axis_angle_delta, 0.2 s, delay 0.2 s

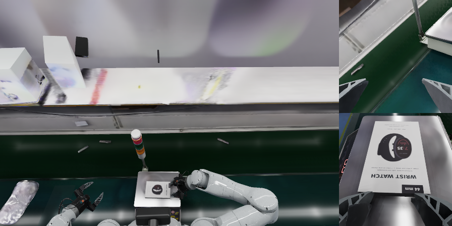R 276 -84 125, 2 65 -76, 100 -4 0, 58. L 261 370 218, 79 -33 -51, -57 -70 -43, 79. Camera -56 -52 1235, 67 -2 -74, -2 -100 1

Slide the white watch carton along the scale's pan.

right position: 0.1 1.4 -0.2; rotation: 0.04 -0.07 1.00 0.7; gripper: 5.7
left position: 0.1 -1.5 -1.1; rotation: 0.70 -0.45 -0.55 11.5
